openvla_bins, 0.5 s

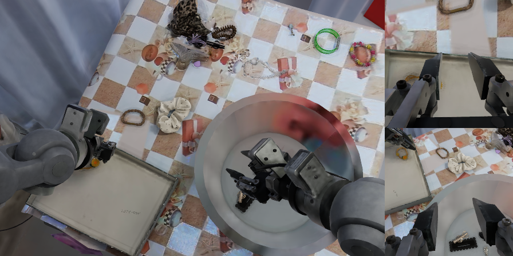R 85 65 814, -48 -17 86, 65 -72 22, 43. L -196 33 1010, 15 -6 99, 93 35 -12, 30. Camera 1053, 0 -33 -94

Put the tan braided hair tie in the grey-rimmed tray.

128 128 128 128 128 128 127 173 93 163 128 122 110 69
